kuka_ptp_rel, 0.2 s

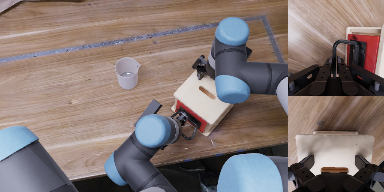R joints -194 -85 121 -126 -90 38, 476 -232 114, 1 0 -100, -79 -61 0, 85. L joints -240 -76 137 -176 -87 -97, 374 -102 61, 27 -35 -90, 55 -71 44, 8. Camera 14 71 1117, 42 -8 -90, -19 -98 0

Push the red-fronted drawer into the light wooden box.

R: GRIP(84.9)
L: PTP_REL {A1 0.12, A2 0.57, A3 -0.83, A4 0.26, A5 -0.05, A6 0.11}
L: GRIP(0.3)
